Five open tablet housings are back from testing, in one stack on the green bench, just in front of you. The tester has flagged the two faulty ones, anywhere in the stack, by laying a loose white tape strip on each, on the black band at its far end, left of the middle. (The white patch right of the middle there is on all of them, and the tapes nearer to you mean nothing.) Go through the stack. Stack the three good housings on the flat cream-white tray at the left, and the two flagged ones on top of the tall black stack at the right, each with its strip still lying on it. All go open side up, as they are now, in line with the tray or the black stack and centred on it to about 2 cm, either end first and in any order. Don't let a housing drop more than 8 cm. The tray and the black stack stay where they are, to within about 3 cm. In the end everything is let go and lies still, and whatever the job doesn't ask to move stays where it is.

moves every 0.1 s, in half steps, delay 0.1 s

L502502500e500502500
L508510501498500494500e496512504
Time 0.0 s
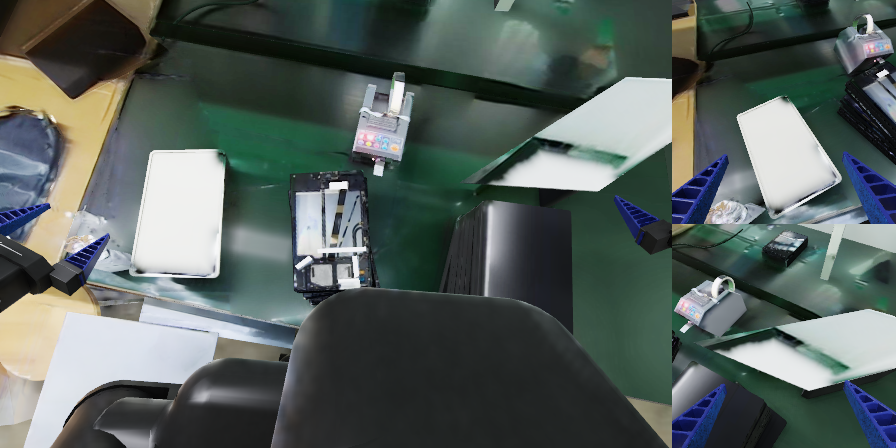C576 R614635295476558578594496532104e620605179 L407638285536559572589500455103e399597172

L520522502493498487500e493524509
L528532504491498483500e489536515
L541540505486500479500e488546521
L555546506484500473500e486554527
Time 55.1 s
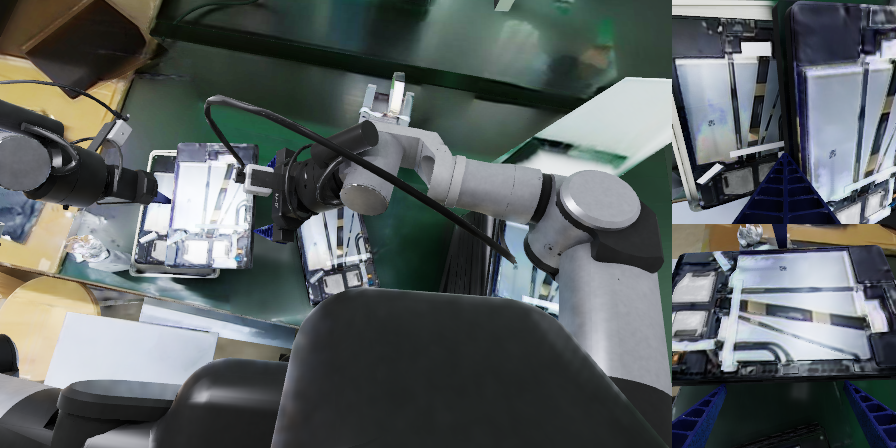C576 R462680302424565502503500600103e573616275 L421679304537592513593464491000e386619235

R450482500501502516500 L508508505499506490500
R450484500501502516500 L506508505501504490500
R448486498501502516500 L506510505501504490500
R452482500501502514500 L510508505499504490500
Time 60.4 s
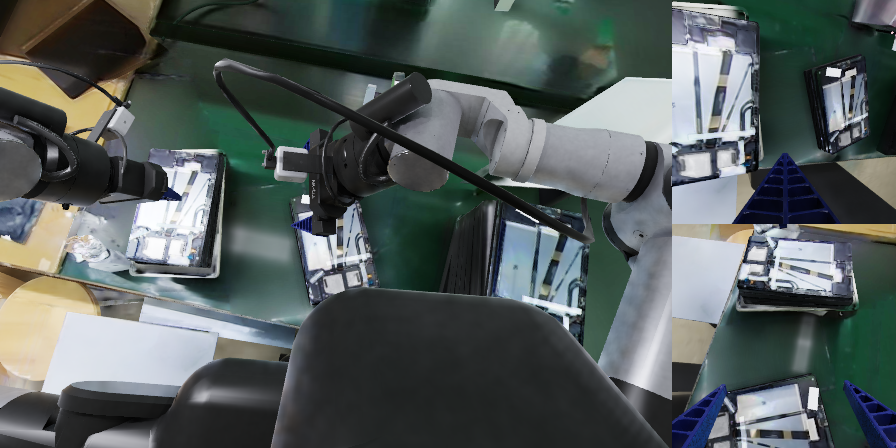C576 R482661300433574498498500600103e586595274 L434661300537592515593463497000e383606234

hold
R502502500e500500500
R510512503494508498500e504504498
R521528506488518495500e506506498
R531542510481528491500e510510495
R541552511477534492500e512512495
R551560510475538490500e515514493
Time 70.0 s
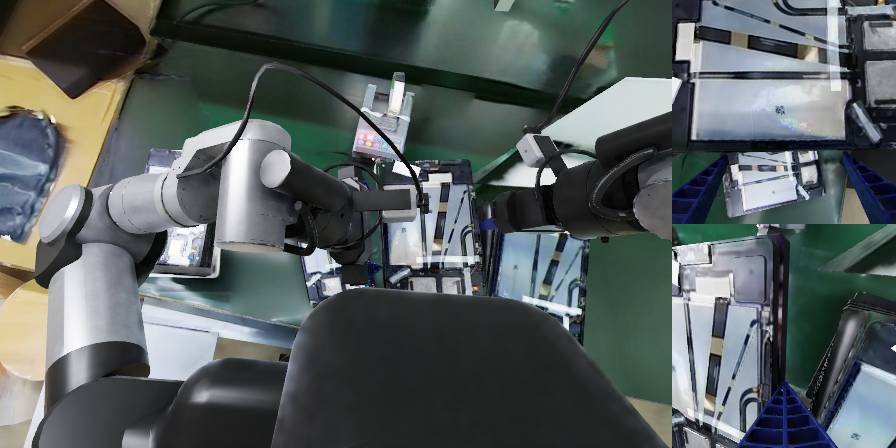C576 R562650283463592514593537506000e623573225 L521650281556583500501499400103e428623279

R534450477500506506500 L576438492501510486500e549456532
R522470480500506506500 L566458493501508488500
R511482485500504506500 L553472492501506490500
R503490486 L547480490499504490500
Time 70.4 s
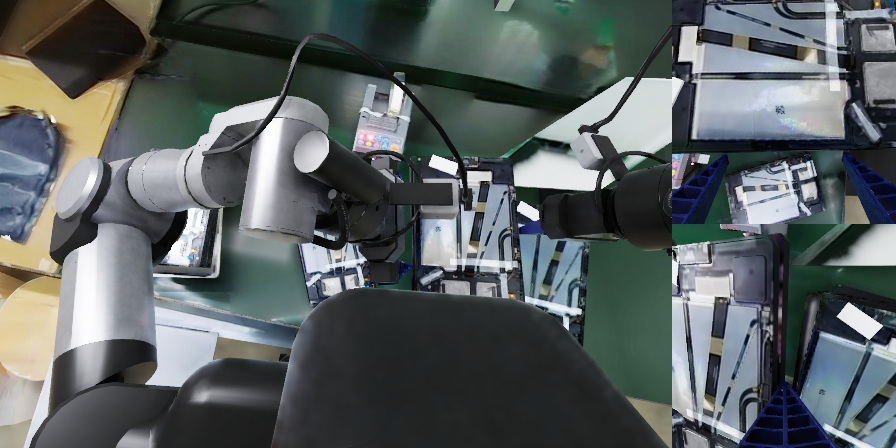C576 R570644280464592517593537502000e624570215 L530644280558581497496500400103e436617283

R503492484498502506500 L545480490499504488500
R503496484498502506500 L547482490499504488500
R503498484498502506500 L547486490499506488500
R505500484498502506500 L547488490499506488500
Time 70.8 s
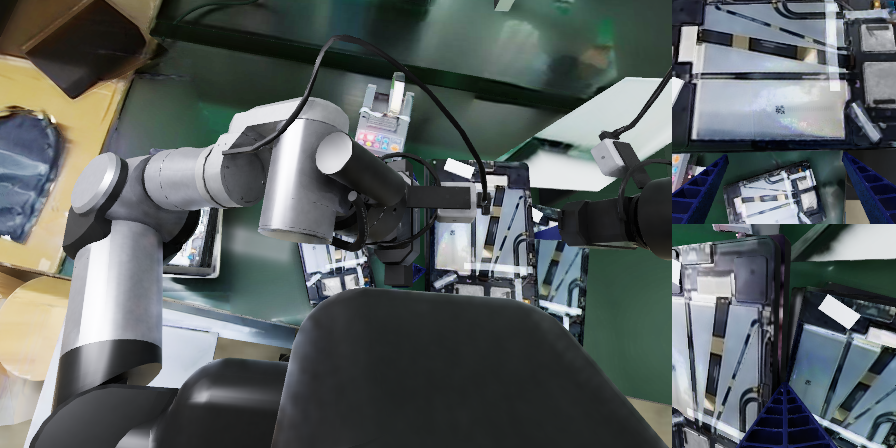C576 R575644278464592518593537500000e624570210 L535644278559580496493500400103e440618284

R499500486 L543486490499504490500
R499502486498502506500 L543488490501504490500
R501504484498502506500 L543490490501504488500
R501504484498502506500 L545492490499504488500
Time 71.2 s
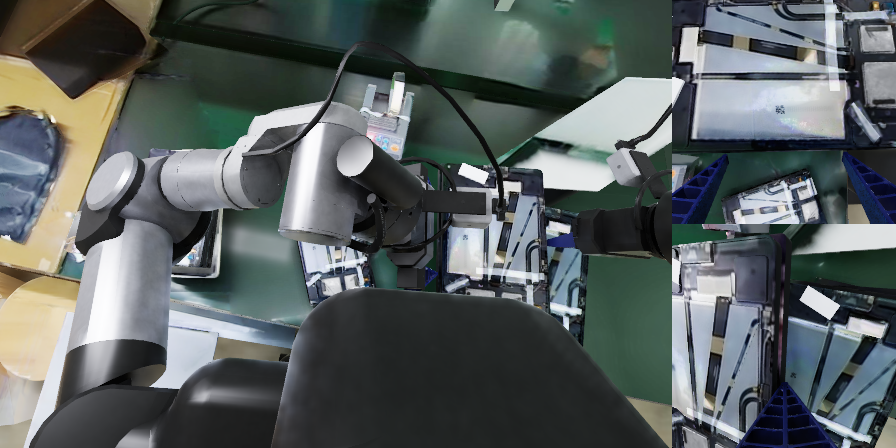C576 R581646275464592518593537498000e624569205 L540645277561579494490500401103e444619284

R495502488498502506500 L539490491499504490500
R495502488498502506500 L539490491499504490500
R499504486498502506500 L543490490499504490500
R501506486498502506500 L547492490499504488500
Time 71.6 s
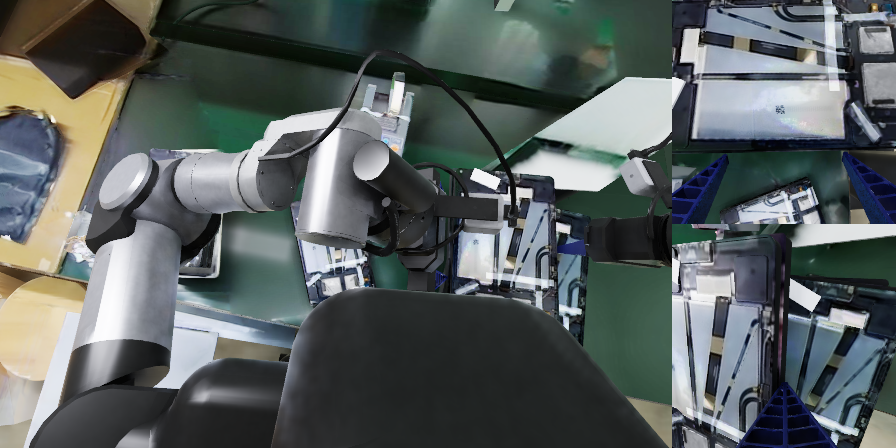C576 R585647273465592518593536495000e623569201 L545647275561579492488500401103e447620284

R497504488501502508500 L541490491499504488500
R495504488501502508500 L541490491499504490500
R497506486498502506500 L543492488499504490500
R501506486498502506500 L547492488499504488500
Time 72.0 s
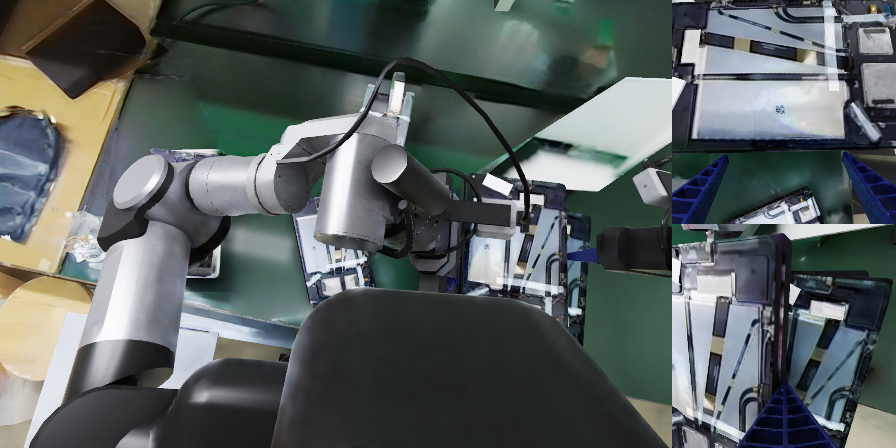C576 R590649270465592520593537493000e623569198 L549649274562578491485500401103e450621284

R497504488498500506500 L541488491499504488500
R495504488498502506500 L541488491499504488500
R497504486499502508500 L543490488499504490500
R499506486499502508500 L547492486497504490500
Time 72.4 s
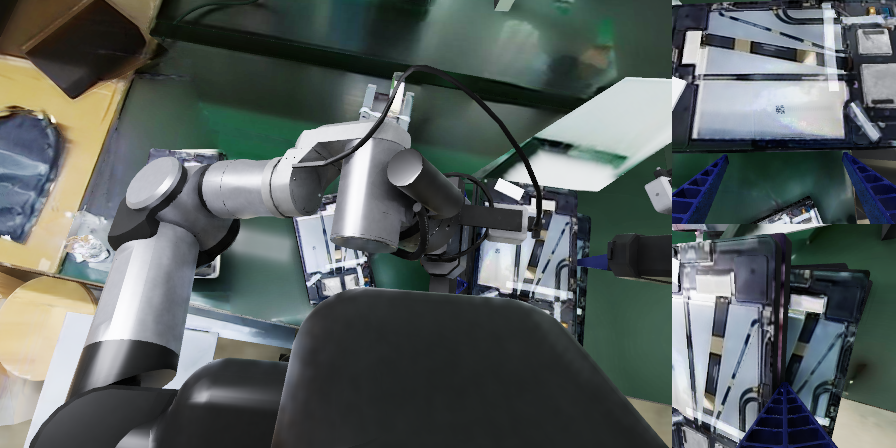C576 R594651269466592520593536491000e622568196 L553650273563577489483500401103e453622283

R495504490498502506500 L541488489499502488500
R493504491498502506500 L541488491499502488500e512492503
R497506486498500506500 L545490488499504488500e514490503
R499506486501502508500 L547488488499506488500
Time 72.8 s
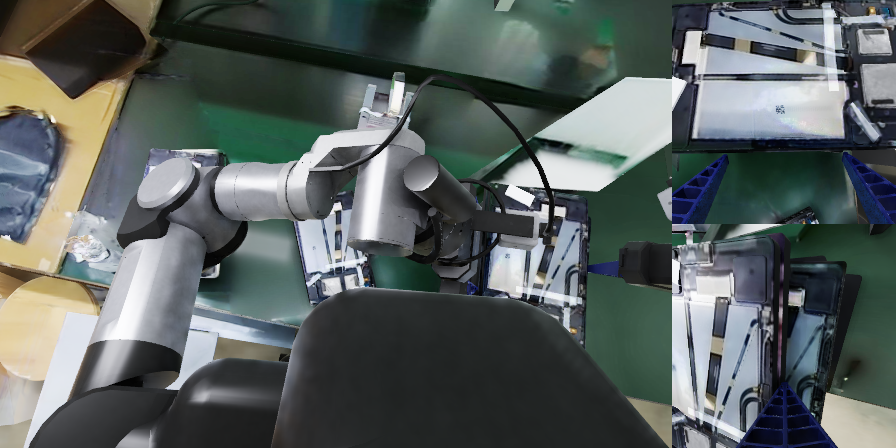C576 R599653266467592521593536488000e621568193 L559653272564576487481500402103e456622283

R493504489499502508500 L541486489499504490500
R493504491498502506500 L541486489497504490500
R497506488498500506500 L545488486497504488500
R499508486499502508500 L549488484497504488500
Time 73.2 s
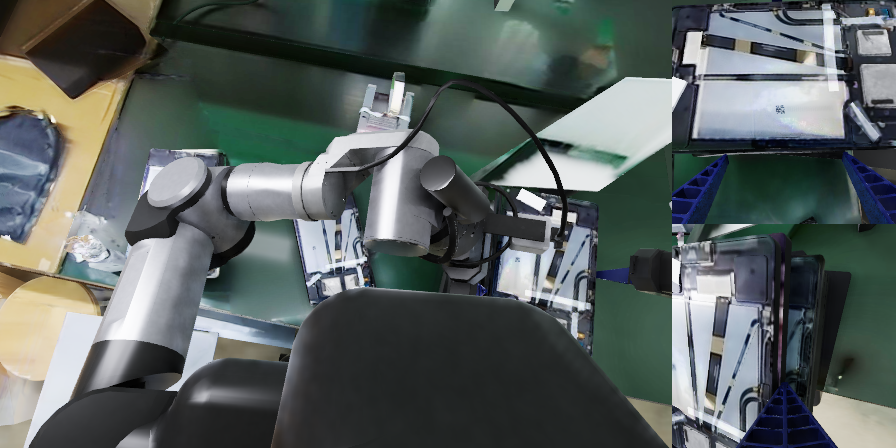C576 R602654264467592522592536486000e621568191 L563654271564576486478500402103e459621283

R493504491499502508500 L541486487499504488500e512484505
R482506495501500508500 L529490492499502490500e501482508
R474510500501498508500 L522494494499500490500
R474510500498498506500 L517496493499500492500
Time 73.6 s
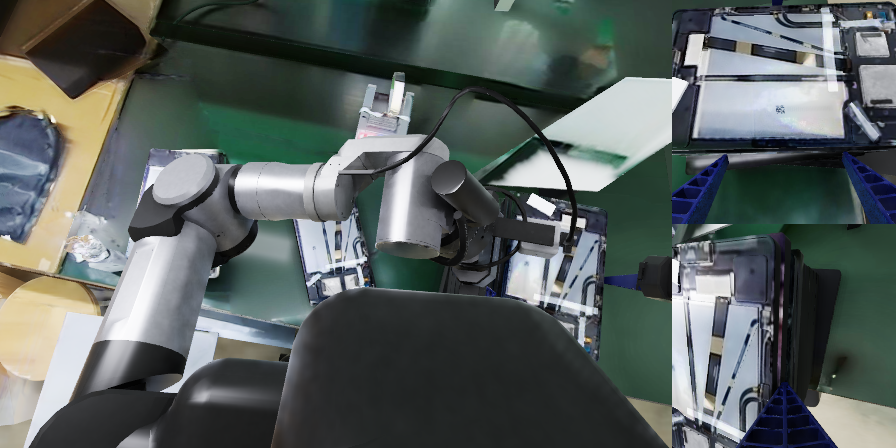C576 R606657263467592523592537484000e620568190 L566656270565574485477500403103e460620283

R478510500498496506500 L514498495498500494500
R482508499498498504500 L512496495498500494500
R486508499 L510498497e494488504
R490504499500498502500 L506500498498500496500e493484507
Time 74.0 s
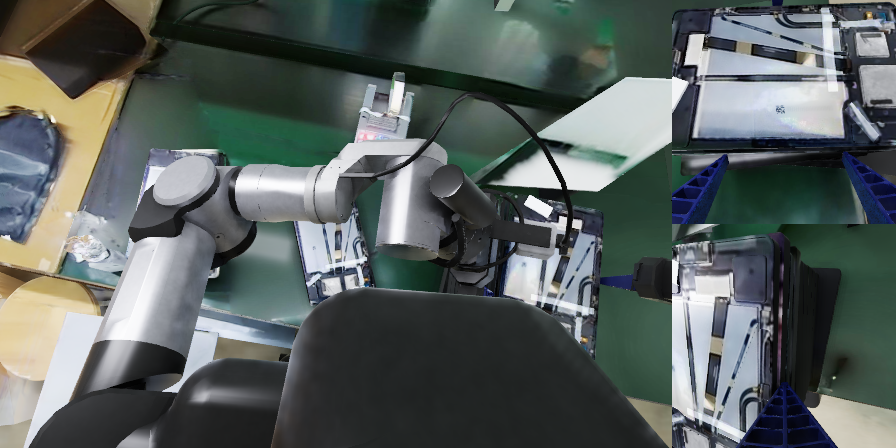C576 R606659263467592523592537484000e621568191 L566658270565574485477500403103e460621283

R494502498 L500500500500500500500
R498500500500498500500 L496500500
R502498500 L492502503
R508492497 L488496503
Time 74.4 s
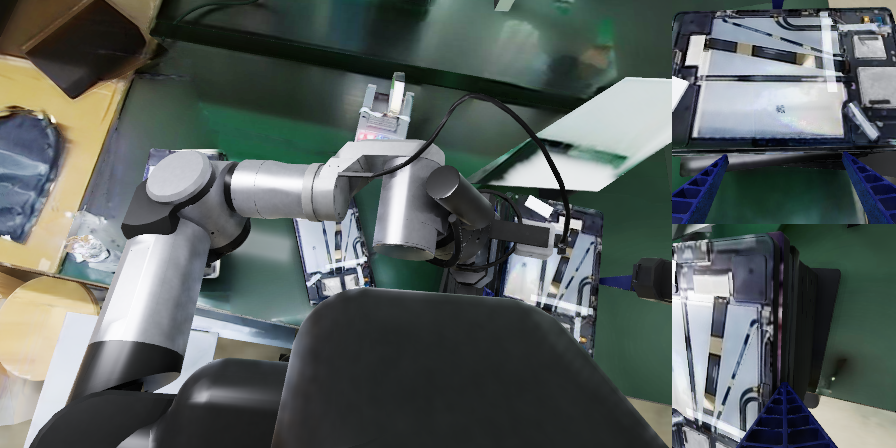C576 R606659263467592523592537485000e621568191 L566658270566574485477501403103e458618284

R512486497 L484490503
R512466499 L484468503500500502460
R510448499 L486450505500500502460e495464512
R504442506 L485440509502500504460
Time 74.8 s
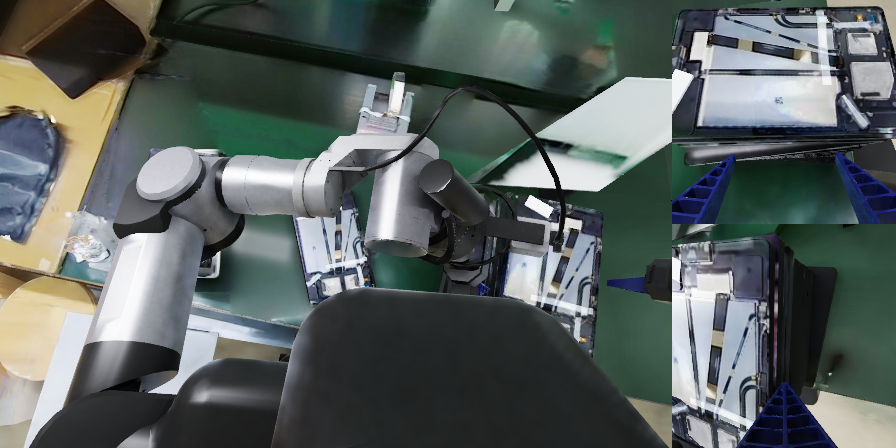C576 R609653261467592522592537485000e620568190 L563653270565574484476500403070e457615285

R499442510 L479444516503498508460
R487444513 L469446517503498508460
R479448514 L462448521503498508460
R483470509 L475468512502500506473
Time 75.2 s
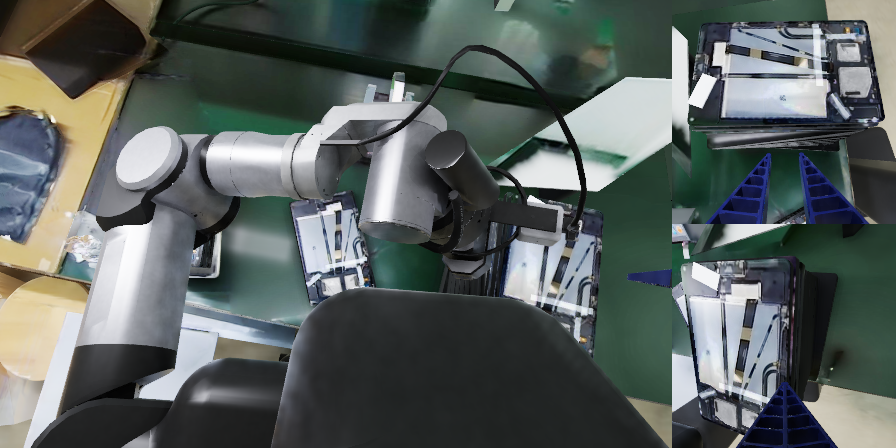C576 R607643263467592523592537484000e620568189 L557642273560578485477500403010e456607287

R492488503 L494486504500500502490
R496498498
R496498500
hold
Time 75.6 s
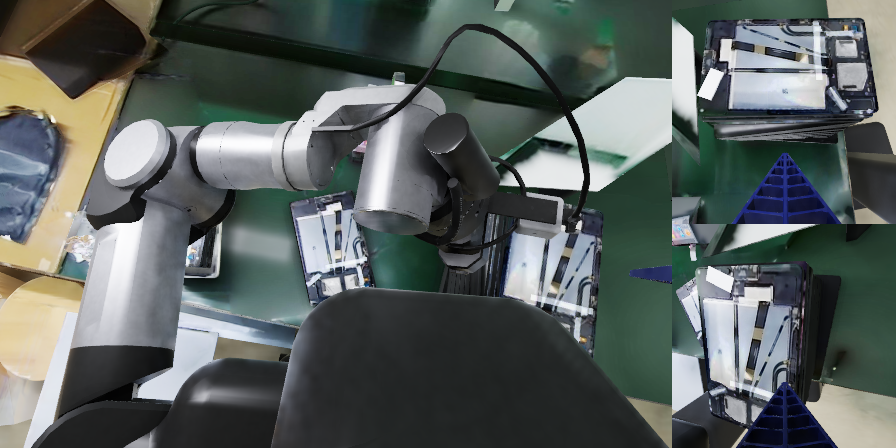C576 R607642264467592523592537485000e620567189 L556641274560579486477500403000e455606287

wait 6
L498502504500498500500e496504500
L491510513494490498500e486516499
L482522526488478497500e472532496
L473534540482468497500e457548491
L464544547476460498500e449560486
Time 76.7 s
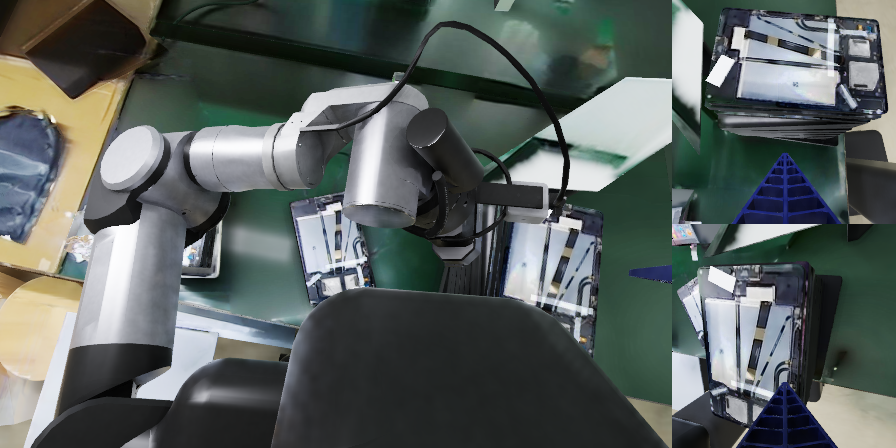C576 R606641264467592523592537485000e620568189 L553644279563577488491492401000e450611286

L450556554472452498500e438568477
L434570558468444499500e427576466
L422584554466438499500e422580454
L410594549464436501500e419578442
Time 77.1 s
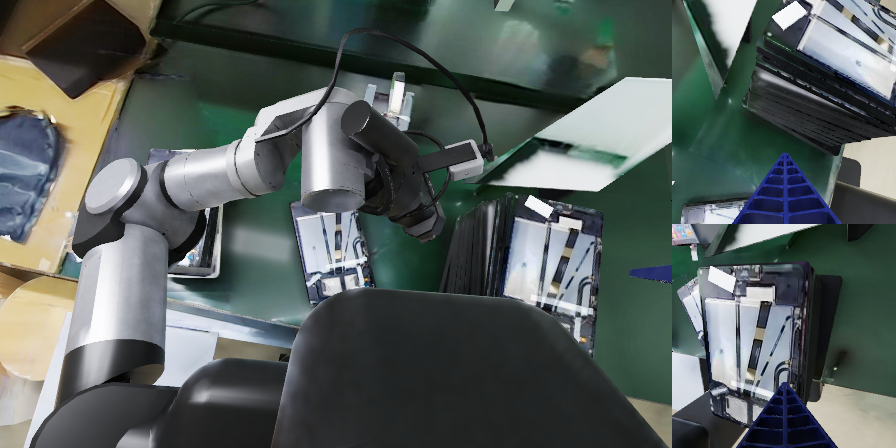C576 R606641264467592523592537485000e620568189 L543655289566575496524474406000e439623281

L397602540464434505500e418572432
L386608531464430507500e419564420
L377612516465430509500e420556410
L370612501467434511500e424546406
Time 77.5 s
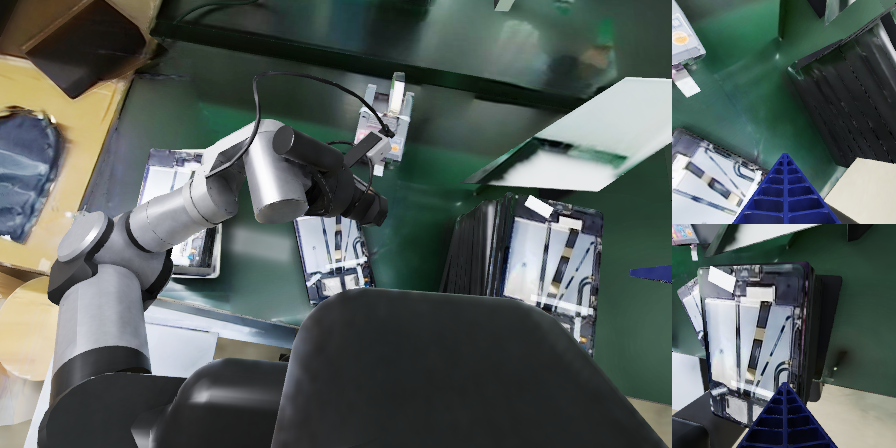C576 R606641264467592523592537485000e620568189 L521676298562578509565456438000e423637267

L368608487469436511500e428534402
L371598474473440512500e436522403
L377588466475446514500e444512408
L388574461479452514500e453504418
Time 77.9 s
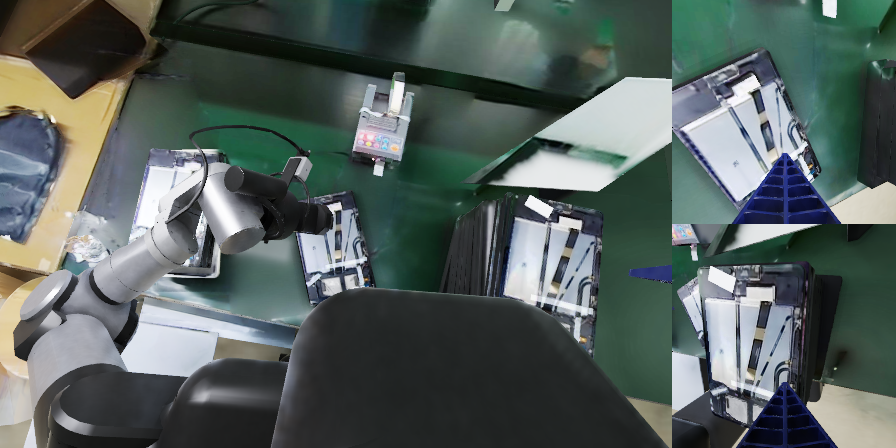C576 R606641264467592523592537485000e620568189 L495697296549586517587454483000e409643249

L400560460483460511500e460498427
L421546462487468509500e469494440
L441532471491476509500e478494458
L466518481494486504500e488496475
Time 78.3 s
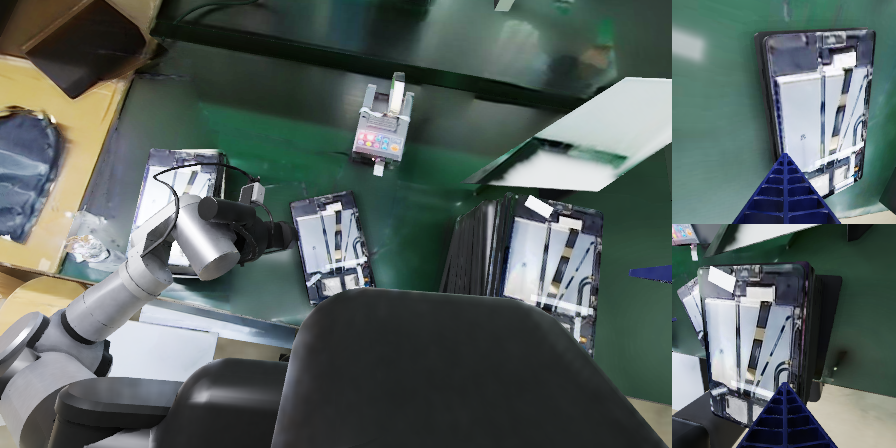C576 R606641264467592523592537485000e620568189 L475709288536592518591462515000e402643235

L485506491e495498488
L496502496
hold
hold
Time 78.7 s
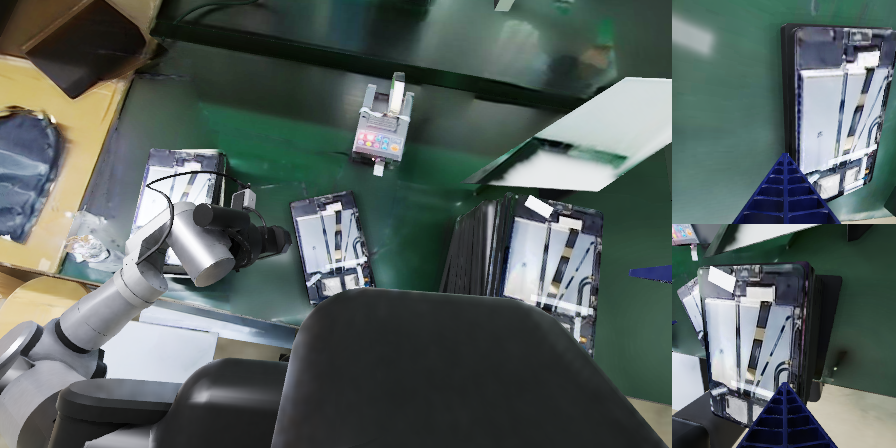C576 R606641264467592523592537485000e620568190 L473710287535592518591462517000e401643233

hold
R473502512504488500514
R446504524506474500508
R457502520506478498505
R459502519508478497505
R446504526510474497507
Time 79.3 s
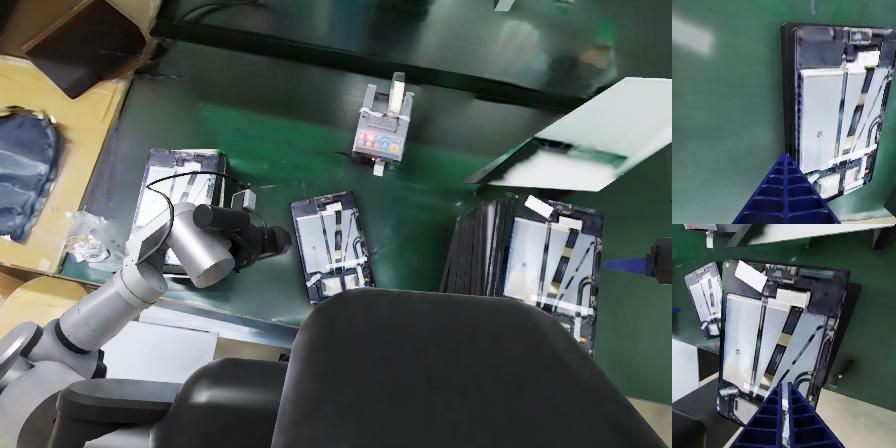C576 R597642268464591521593536501009e621568193 L474710287535592518591462517000e401643233

R458504522506480500500
R458502522506478500508
R446504526508472497507
R457502520506480498500
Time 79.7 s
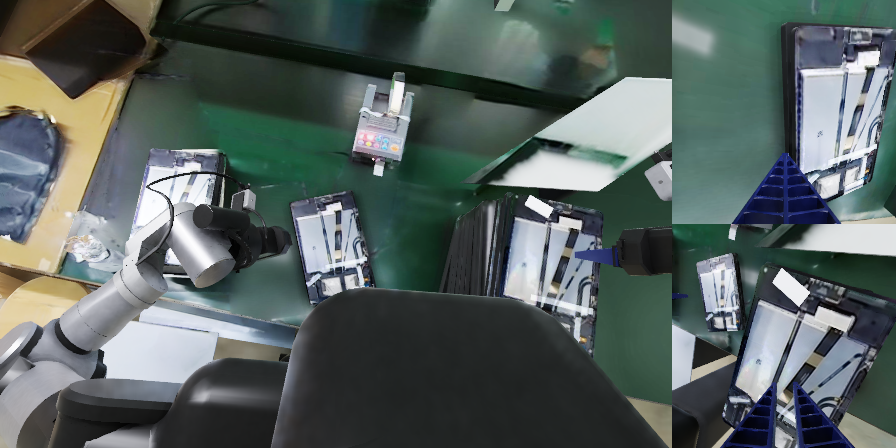C576 R588642272462590519592536516018e623569199 L473710287535592518591462517000e401643233

R459502519506480500508
R446504528510472499508
R458504522508478499500
R457502520506480498507
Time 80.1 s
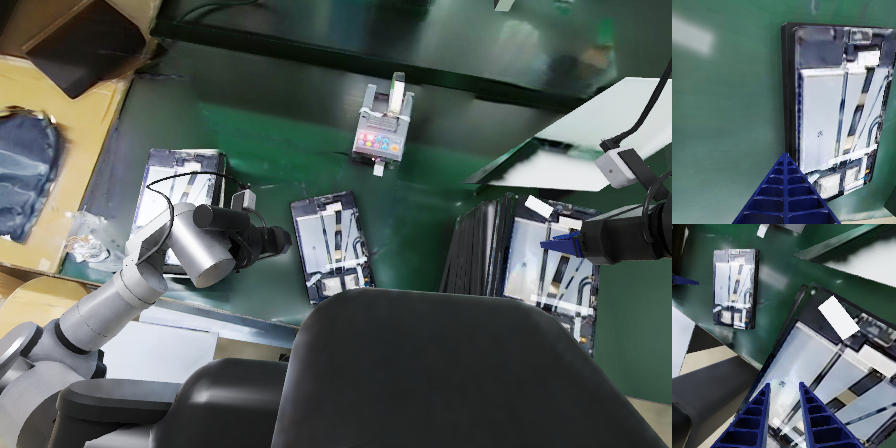C576 R577643276459590516588534534028e624570208 L473710287535592518591462517000e401643233

R446504526508472497507
R458502522508478499500
R460504521508480499508
R446506528510472497507
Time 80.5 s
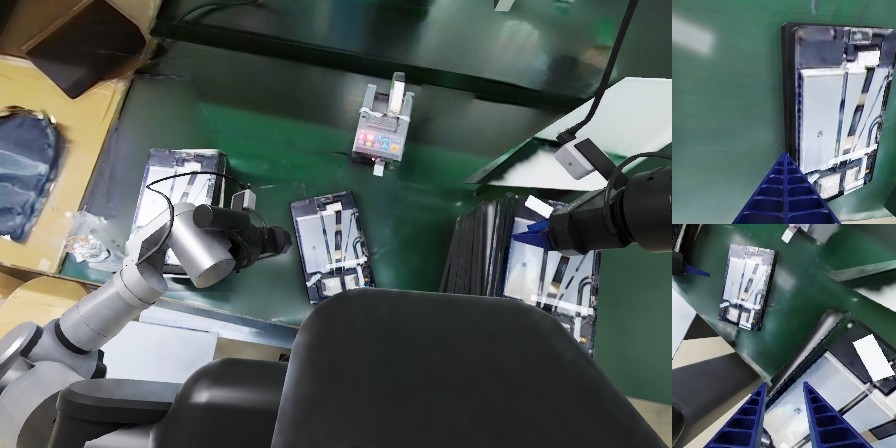C576 R568644281458590514581531549037e624571217 L473710287535592518591462517000e401643233

R457504520506478500500
R461508519506480500508
R448516526510472497508
R438530527512466499511
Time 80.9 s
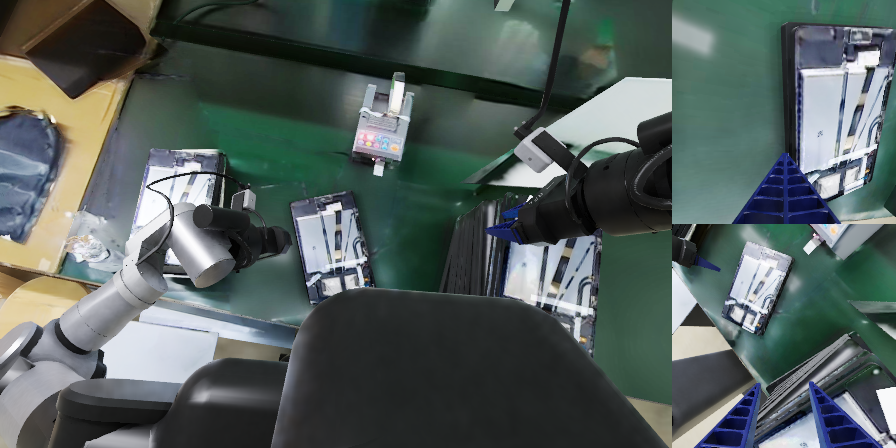C576 R558646285457590510571527565048e623572227 L473710287535592518591462517000e401643233

R444538525510466499508
R455552518508470497511
R461558513508470497508
R476544506504480500500
